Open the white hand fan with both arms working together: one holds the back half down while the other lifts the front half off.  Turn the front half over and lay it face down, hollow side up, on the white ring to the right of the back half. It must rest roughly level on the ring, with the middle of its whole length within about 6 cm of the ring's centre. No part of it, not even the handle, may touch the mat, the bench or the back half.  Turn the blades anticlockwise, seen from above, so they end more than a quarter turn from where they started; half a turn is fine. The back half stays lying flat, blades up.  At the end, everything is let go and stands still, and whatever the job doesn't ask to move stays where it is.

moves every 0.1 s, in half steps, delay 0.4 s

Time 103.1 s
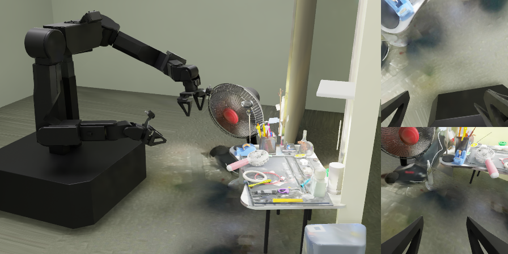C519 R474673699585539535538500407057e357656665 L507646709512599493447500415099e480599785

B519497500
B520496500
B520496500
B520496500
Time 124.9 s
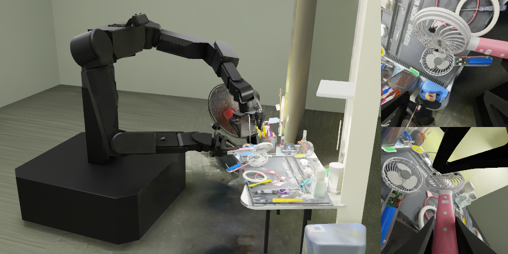C519 R551668662598518502516417447027e440646620 L564659683518598500408517464099e537580752

R503506464435502487490 L525488514511546496500
R503508469434500490490 L521488509511548496500
R502508467432502490490 L518486502513550495500
R503506464433502488490 L517486500511550496500e502480478
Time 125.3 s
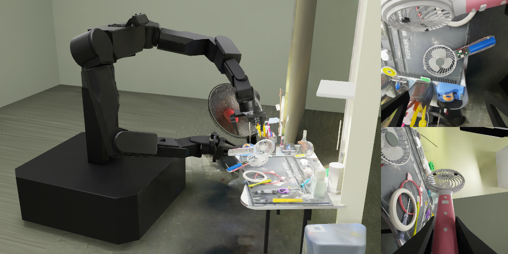C519 R551668656600504494503400491027e443643616 L565659685518598501402518503099e538575751

R503506469434502490490 L518486502512550497500e501484480
R502508467432504490490 L519500503506524500500
R503504469433502488490 L522506496
R505506468434502490490 L517516500
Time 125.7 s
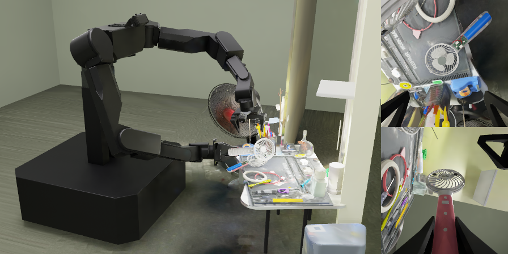C519 R551667653599490495493408538027e447639612 L566659686520598502412517544099e538571747

R504510466434502490490 L516520502
R502528473433500488490 L512526504
R502548478431500489490 L510528505
R503566480432500490490 L512526504
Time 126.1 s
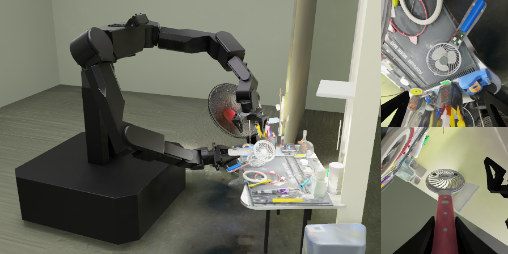C519 R551669650598481501487437577027e452635610 L569661686521598501417517554099e538571744

R506566498436498491490 L513526506
R510558498461500494490 L513528506
R510550492485500500490 L511528506
R507538486492502501490 L512528508
